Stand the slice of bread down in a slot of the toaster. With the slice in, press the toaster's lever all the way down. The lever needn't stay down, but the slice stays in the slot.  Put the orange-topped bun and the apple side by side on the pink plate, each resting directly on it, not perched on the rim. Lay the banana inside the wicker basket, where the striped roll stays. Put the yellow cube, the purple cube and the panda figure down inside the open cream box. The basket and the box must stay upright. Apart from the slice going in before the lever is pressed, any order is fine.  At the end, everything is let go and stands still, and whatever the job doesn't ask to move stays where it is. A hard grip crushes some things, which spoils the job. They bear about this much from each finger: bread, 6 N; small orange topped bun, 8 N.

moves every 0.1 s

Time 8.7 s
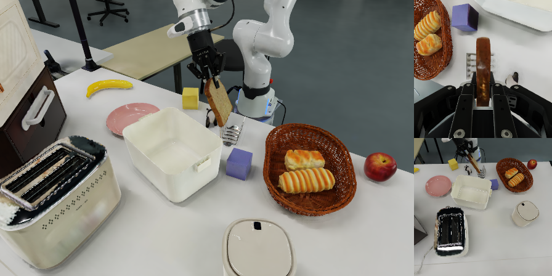C540 R507612445529586458415544529019e577526549

R501503499
R500503500
R499502500
R499502500
R499501499
R498501499
R498501499
R498501499
R497499499
R496496500
R491484501
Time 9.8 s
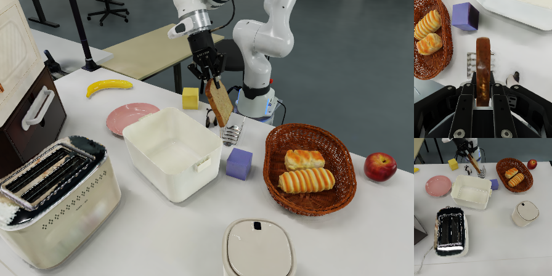C540 R508612445530586458415544529019e576526549

R485472503
R476456501500501502500
R471445500500502504500
R464441491501503505500
R460442484501503506500
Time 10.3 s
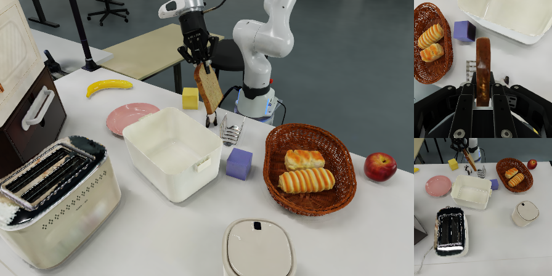C540 R500599444524586455413540530019e576526549

R461452478502502505500
R463463474503502504500
R465472470504501503500
R467477467504501503500
R467478465503501503500
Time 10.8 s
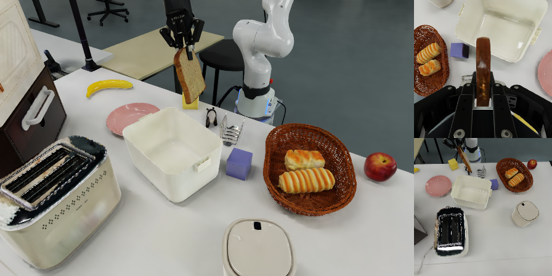C540 R486583435515588454412533533019e569522541

R466479463503502503500
R466479461502502504500
R465480459502502505500
R465481457501502505500
R466482456501502505500
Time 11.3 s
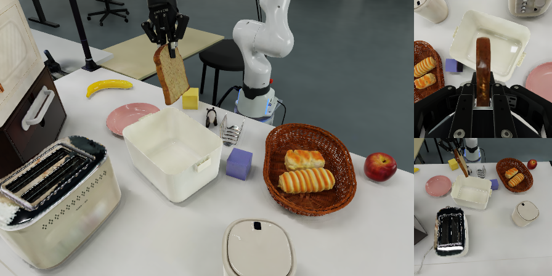C540 R475576423509589455411528536019e561519531

R466484455501502505500
R466484454501503505500
R466485454500503505500
R466485453500503505500
R466486453500502505500
